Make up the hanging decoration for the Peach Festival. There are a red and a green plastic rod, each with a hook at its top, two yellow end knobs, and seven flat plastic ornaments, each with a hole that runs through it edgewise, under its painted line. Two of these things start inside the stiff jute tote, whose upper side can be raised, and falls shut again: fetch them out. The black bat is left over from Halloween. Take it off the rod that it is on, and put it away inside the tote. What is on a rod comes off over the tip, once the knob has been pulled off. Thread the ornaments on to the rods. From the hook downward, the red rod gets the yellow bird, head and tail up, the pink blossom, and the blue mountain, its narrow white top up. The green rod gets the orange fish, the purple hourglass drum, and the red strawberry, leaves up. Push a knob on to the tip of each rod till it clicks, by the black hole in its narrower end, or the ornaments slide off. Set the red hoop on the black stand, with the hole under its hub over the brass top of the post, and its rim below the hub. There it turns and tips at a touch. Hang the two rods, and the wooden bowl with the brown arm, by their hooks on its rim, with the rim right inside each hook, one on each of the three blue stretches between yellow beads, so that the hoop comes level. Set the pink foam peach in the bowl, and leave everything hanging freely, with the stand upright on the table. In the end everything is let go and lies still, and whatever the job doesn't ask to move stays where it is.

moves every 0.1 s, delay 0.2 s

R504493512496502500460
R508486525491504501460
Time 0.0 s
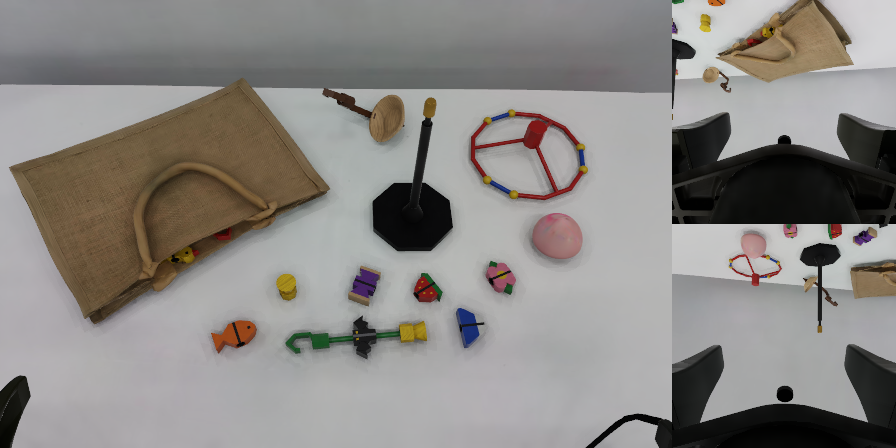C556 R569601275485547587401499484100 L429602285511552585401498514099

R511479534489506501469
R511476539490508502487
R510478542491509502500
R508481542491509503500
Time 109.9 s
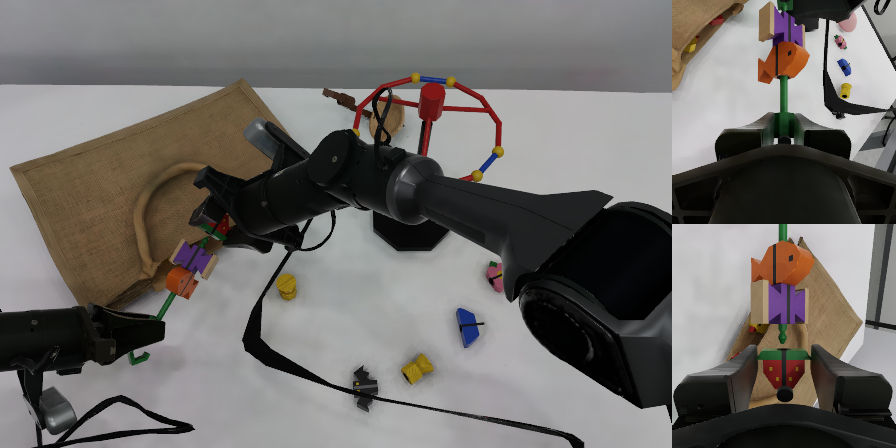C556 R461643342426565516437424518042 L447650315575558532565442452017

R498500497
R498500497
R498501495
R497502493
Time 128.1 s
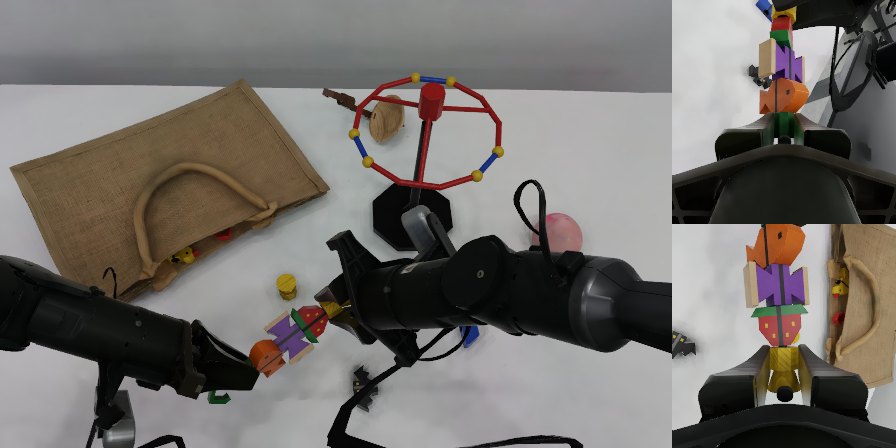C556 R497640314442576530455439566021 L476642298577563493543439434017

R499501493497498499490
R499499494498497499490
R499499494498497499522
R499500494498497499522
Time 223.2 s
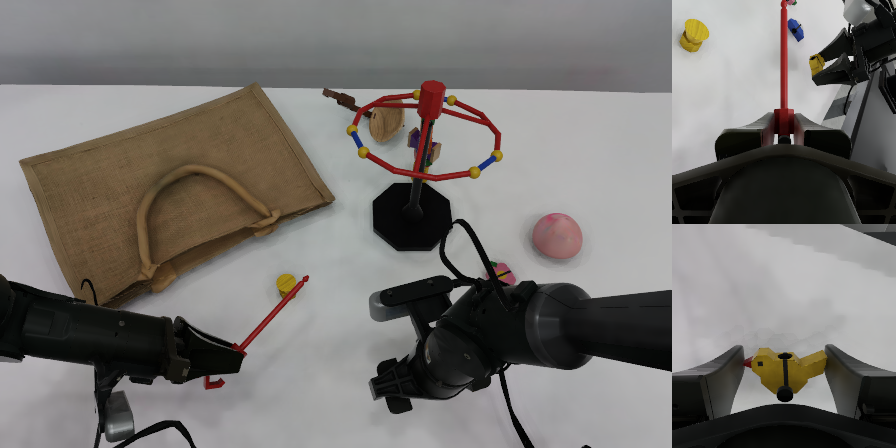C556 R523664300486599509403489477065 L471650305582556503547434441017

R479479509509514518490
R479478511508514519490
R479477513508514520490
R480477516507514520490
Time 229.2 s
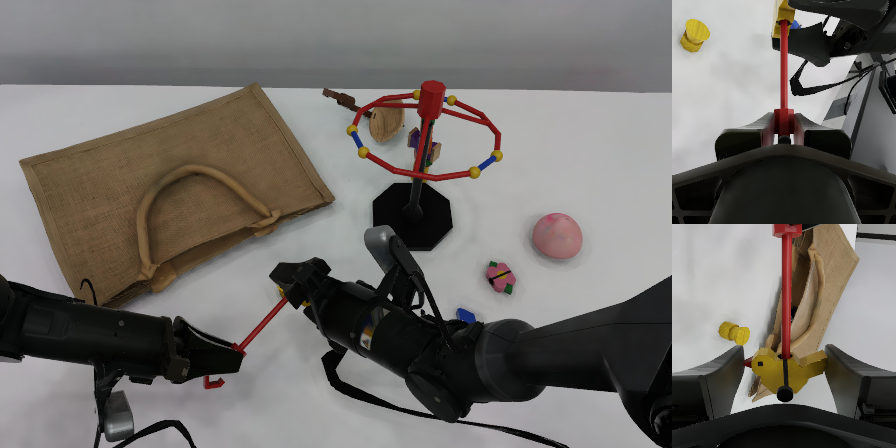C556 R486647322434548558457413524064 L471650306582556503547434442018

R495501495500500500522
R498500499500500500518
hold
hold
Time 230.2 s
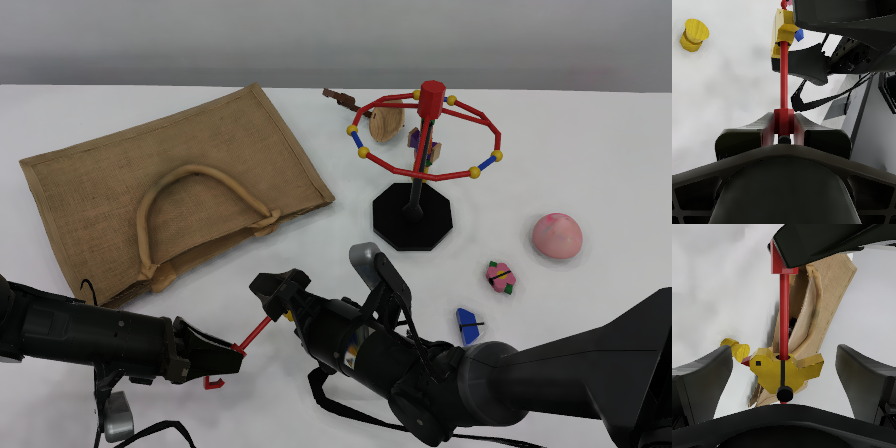C556 R483647318434548558457413524085 L471650305583556503547434442018

R536510493488501490500
R542518496485501486500
R546522497484502483500
R536517496488501487500
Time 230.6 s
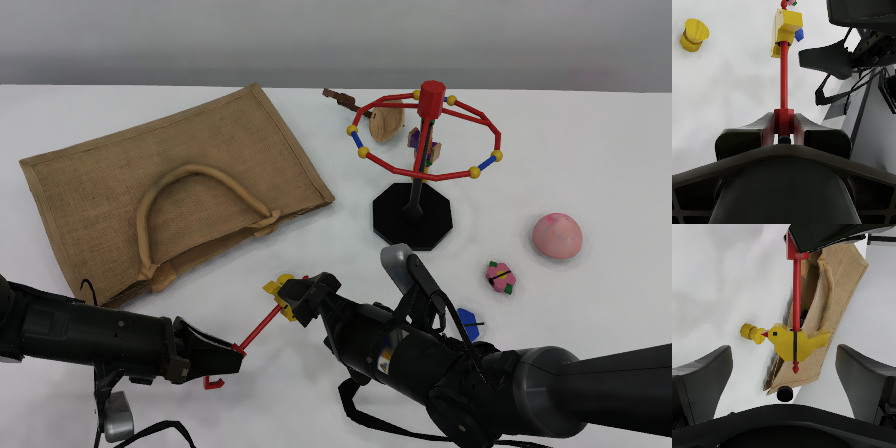C556 R493645314438556555452418531085 L471650305583556503547434442018

R537516498488504487483
R540515501488506487483
R534512501490506489490
R535511504490506488500
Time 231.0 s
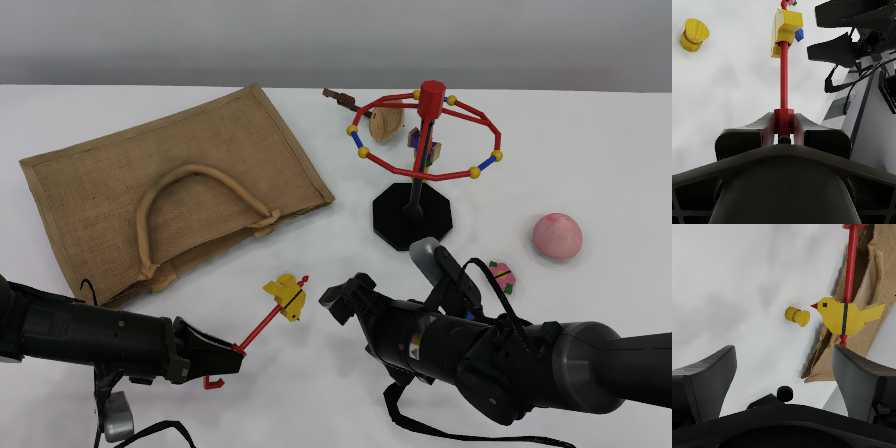C556 R504650314449572547442430543074 L471650305583556503547434442018

R537510508489507487500
R530507507491506490500
R533507508489507490500
R537507510488508488500
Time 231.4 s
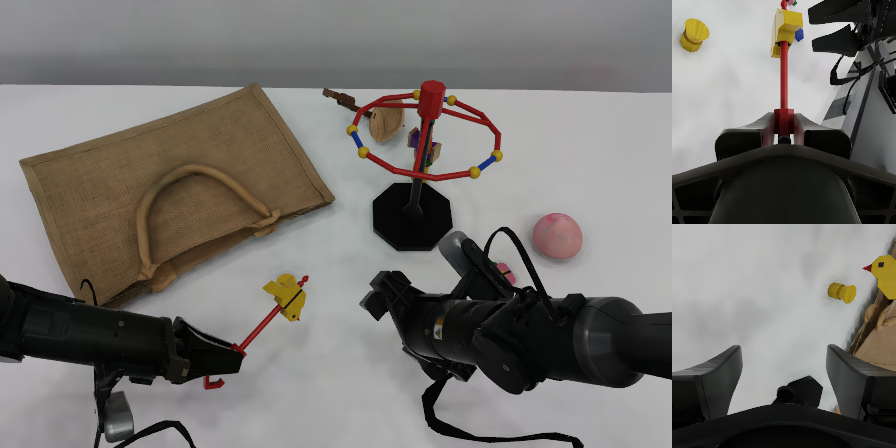C556 R514654315460582542438442553068 L471650305583556503547434442018

R530506509490507490500
R533507510488508490500
R538509512486509489500
R533507509488508491500
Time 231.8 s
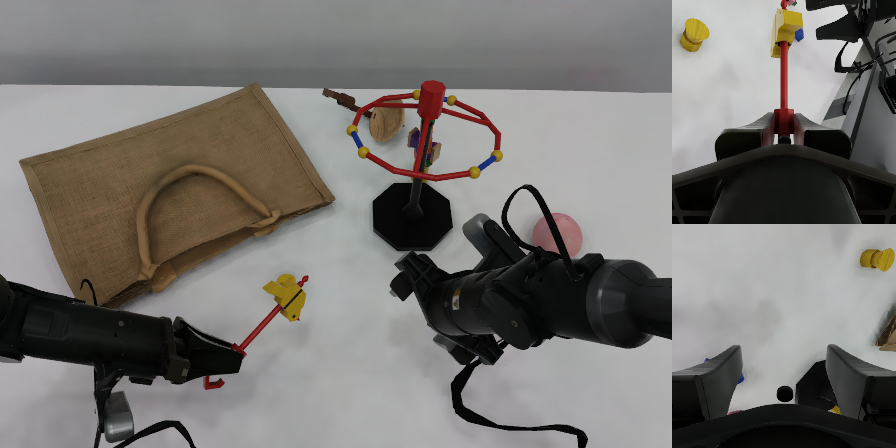C556 R523655318472589535437455563068 L471650305583556503547434442018

R533507511487508491500
R535507514486509491500
R533506513488508492500
R534506515487509493500
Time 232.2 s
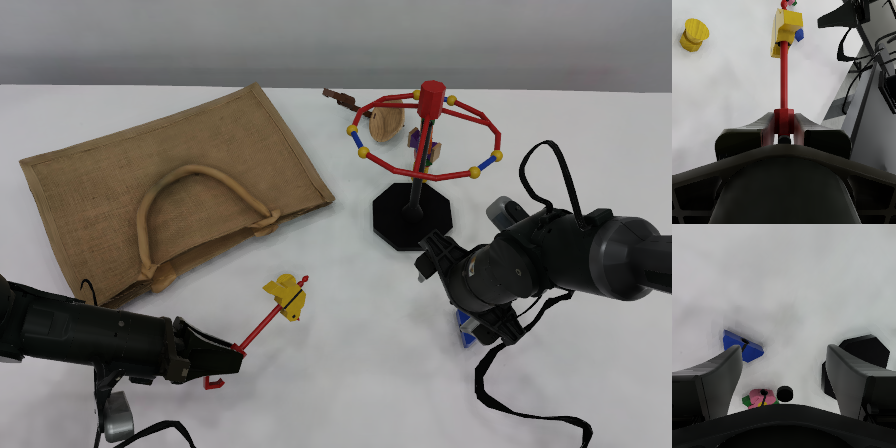C556 R533657323483595525441470575068 L471650305583556503547434442018

R534507517487509494500
R534506518487509495500
R525505509490507496500
R520504506491506498500
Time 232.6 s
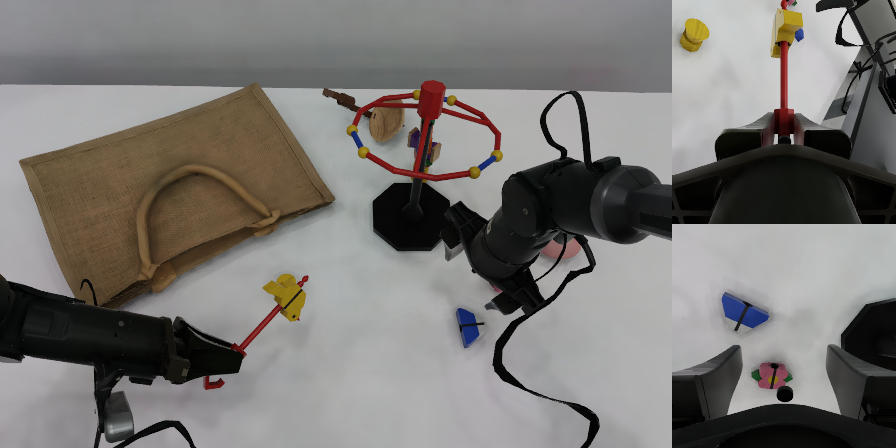C556 R543658331491598515447482583068 L471650305583556503547434442018

R518504505492505499500
R518504506492506499500
R517504505492505499500
R514503503493504499500
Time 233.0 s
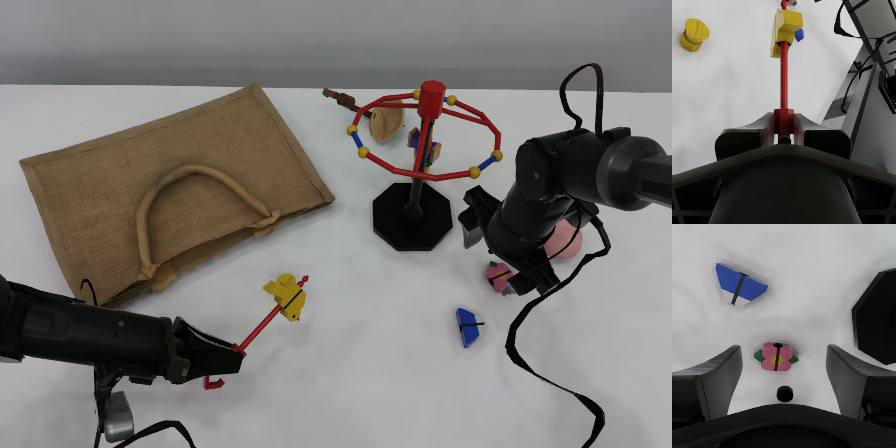C556 R549659335493599509452489587068 L471650305583556503547434442018

R512503501494504500500
R511502500494504500500
R511502500494504500500
R511502500494503499500
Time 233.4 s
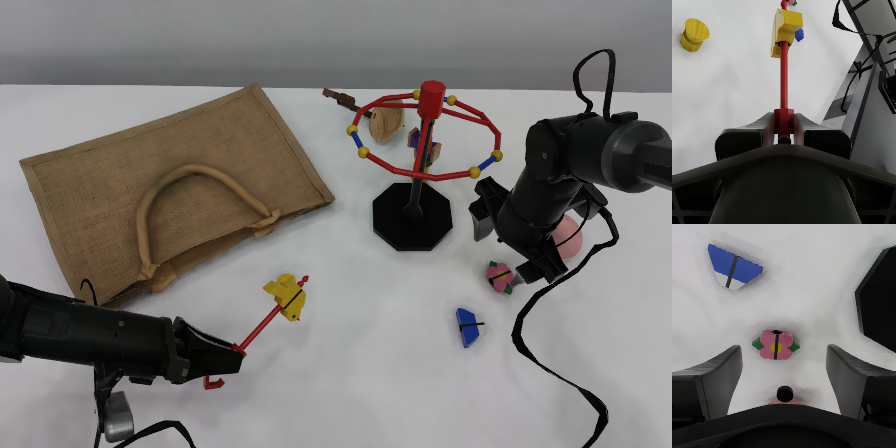C556 R552660338493600505456493589068 L471650305583556503547434442018

R510502499495503499500
R508501497496502499500
R506501496496502499500
R505501495497501499500
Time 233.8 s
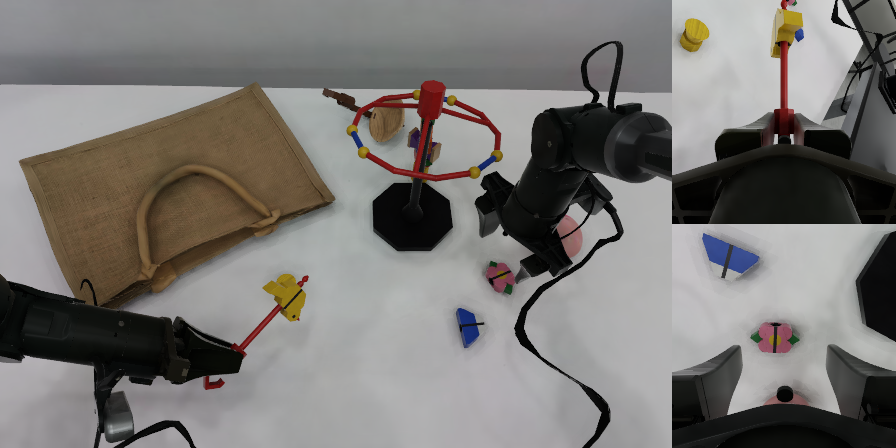C556 R554660340493600502458495590068 L471650305583556503547434442018

R505501495497501499500
R505501495497501499500
R505501495497501500500
R504500496
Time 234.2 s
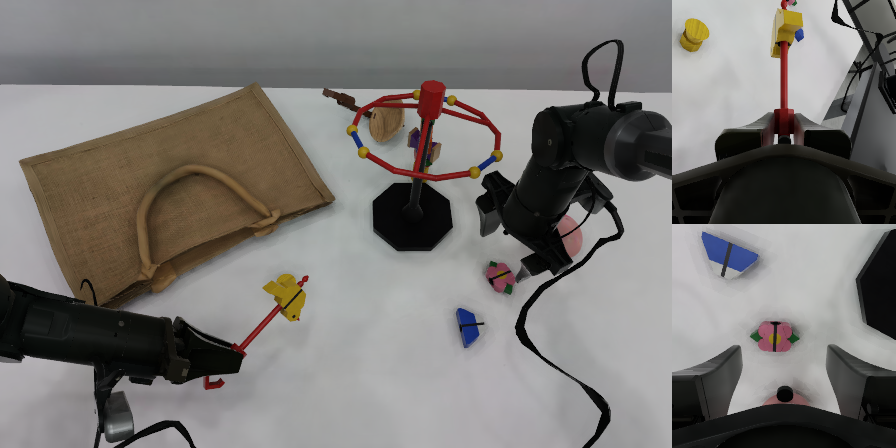C556 R554660340493600501458496591068 L471650305583556503547434442018

R502500497
R501500498
hold
hold
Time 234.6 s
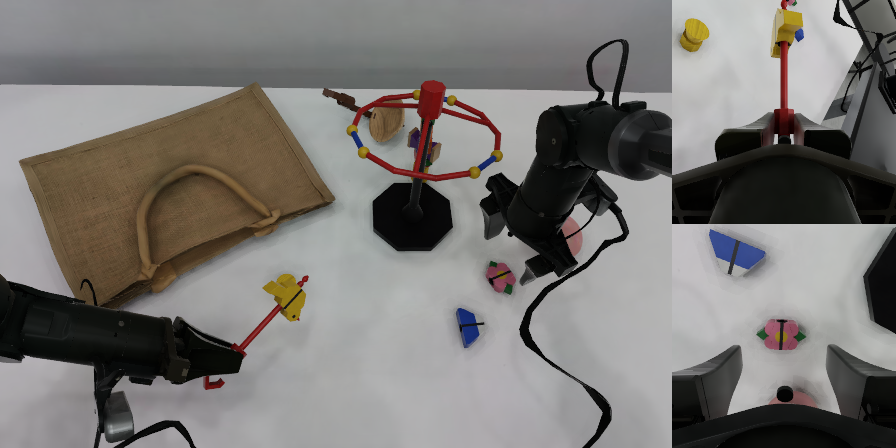C556 R555660339493600499458498591068 L471650305583556503547434442018

hold
R500510500
R500520500
R500519500
R500520500
R500518500
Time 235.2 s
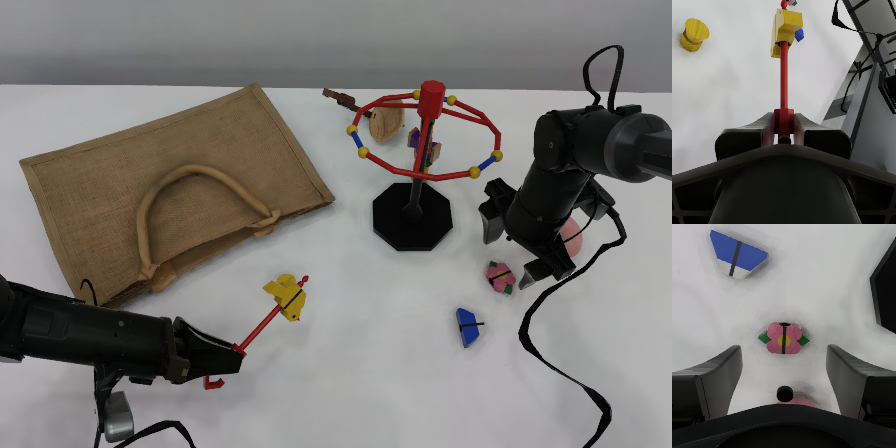C556 R555663338493600497458499591068 L471650305583556503547434442018

R500517501
R500513500
R500511500
R500511500
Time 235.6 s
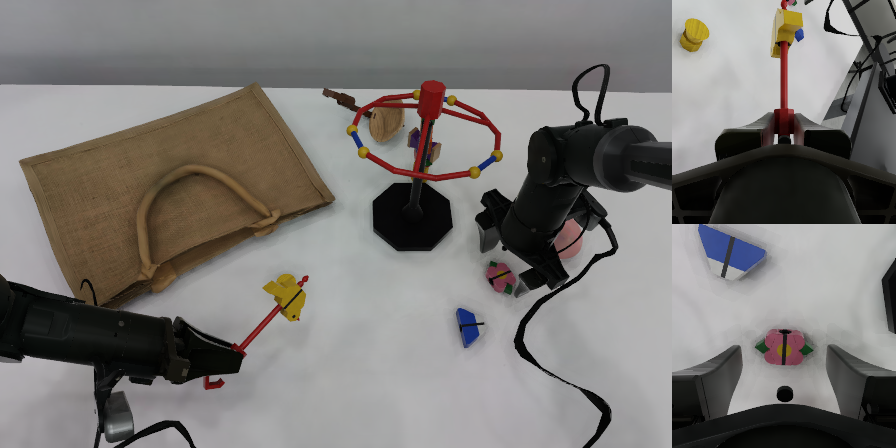C556 R555668338493600497458499591068 L471650305583556503547434442018

R500512500
R500512499
R500511499
R500509499
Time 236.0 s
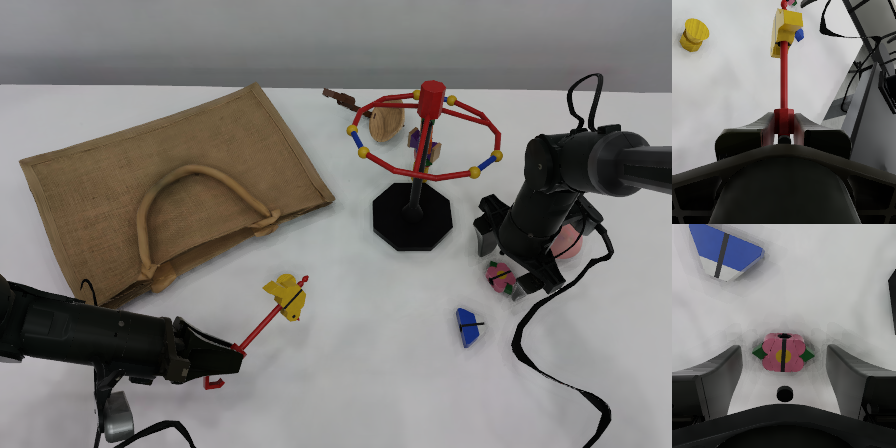C556 R555671338493600498458499591068 L471650305583556503547434442018

R500507500
R500504500
R500503500
R500502500
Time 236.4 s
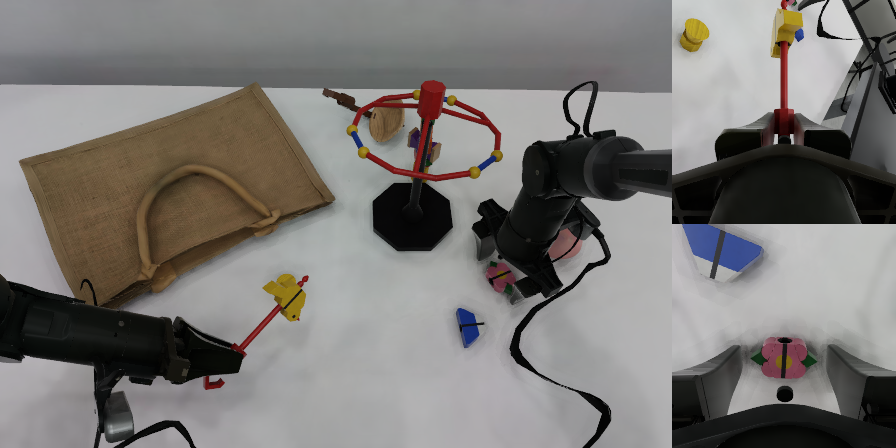C556 R555674338493600498458499591068 L471650305583556503547434442018

R500502500
R500502499
hold
hold
